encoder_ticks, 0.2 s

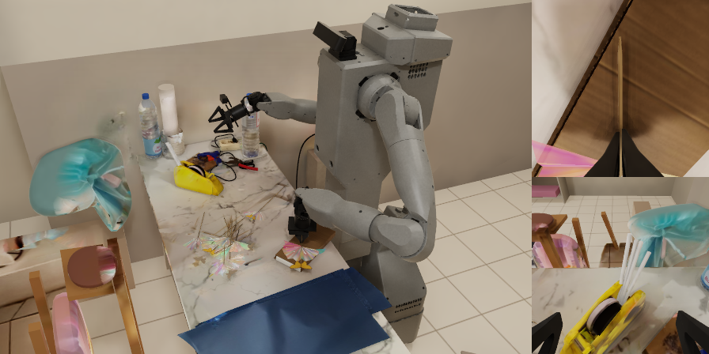R joints 29 -23 -25 134 -33 -42 0, 450 -411 275, 93 -2 -37, -1 -100 0, 89. L joints 27 58 -73 -126 -29 39 69, 277 140 38, -7 -11 -99, -90 43 1, 2. Camera 896 1432 1300, -29 -77 -56, -94 35 0
2377,1783,1760,3568,1673,1572,2051,89,2360,2712,1216,618,1723,2494,2832,2

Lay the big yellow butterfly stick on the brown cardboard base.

2377,1783,1760,3568,1673,1572,2051,89,2359,2712,1218,615,1725,2487,2825,0
